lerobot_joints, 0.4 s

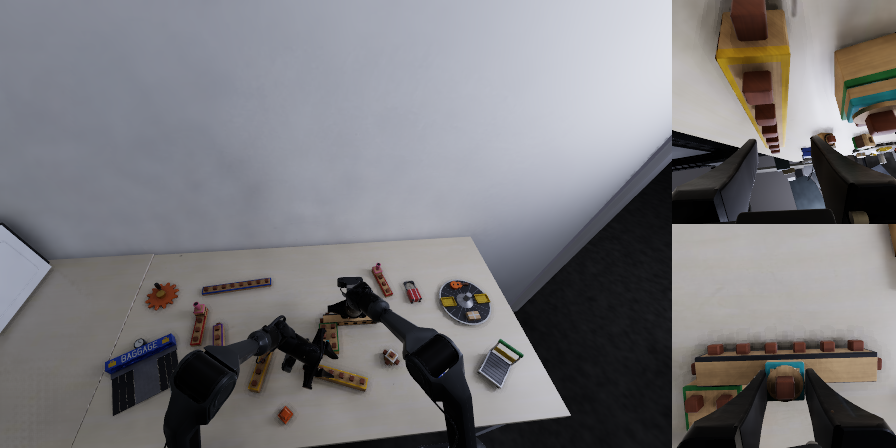R joints 31 122 -89 -8 50 35, 407 -81 68, 25 2 -97, 3 -100 -1, 31. L joints -30 113 -57 -68 47 -52, 242 -10 60, -15 -67 -72, 97 -26 4, 47. Camera -40 7 971, 69 -4 -72, -3 -100 2
{"right_j1.pos": 31.4, "right_j2.pos": 122.2, "right_j3.pos": -89.2, "right_j4.pos": -8.0, "right_j5.pos": 50.3, "right_j6.pos": 34.9, "right_grip.pos": 31, "left_j1.pos": -30.5, "left_j2.pos": 113.5, "left_j3.pos": -56.6, "left_j4.pos": -67.7, "left_j5.pos": 46.6, "left_j6.pos": -52.0, "left_grip.pos": 47}

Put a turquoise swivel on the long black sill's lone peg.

{"right_j1.pos": 31.5, "right_j2.pos": 122.4, "right_j3.pos": -88.9, "right_j4.pos": -7.9, "right_j5.pos": 49.8, "right_j6.pos": 34.9, "right_grip.pos": 18, "left_j1.pos": -30.9, "left_j2.pos": 114.3, "left_j3.pos": -55.9, "left_j4.pos": -68.4, "left_j5.pos": 47.8, "left_j6.pos": -51.8, "left_grip.pos": 47}
